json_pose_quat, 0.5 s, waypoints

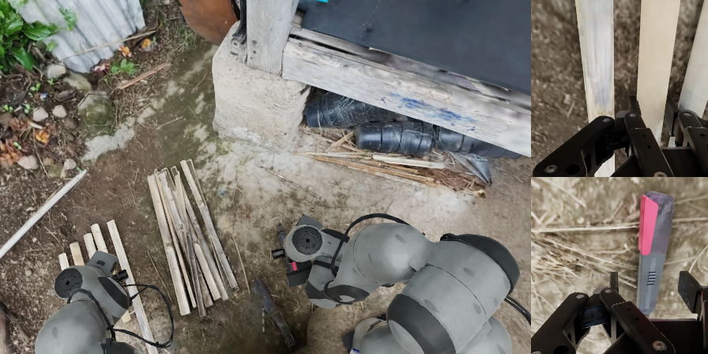R 356 -208 61, 16 -3 -99, 17 99 0, 58. L 524 344 19, 15 0 -99, 0 100 0, 26. Camera 144 -8 1271, 36 -18 -91, -45 -89 0
{"right": {"position": [0.356, -0.208, 0.061], "rotation": [0.081, 0.086, 0.993, -0.007], "gripper": 0.058}, "left": {"position": [0.524, 0.344, 0.019], "rotation": [0.075, 0.001, 0.997, 0.000], "gripper": 0.026}}

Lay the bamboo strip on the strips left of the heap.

{"right": {"position": [0.356, -0.203, 0.045], "rotation": [0.079, 0.089, 0.993, -0.008]}, "left": {"position": [0.525, 0.345, 0.030], "rotation": [0.076, 0.001, 0.997, 0.000], "gripper": 0.041}}
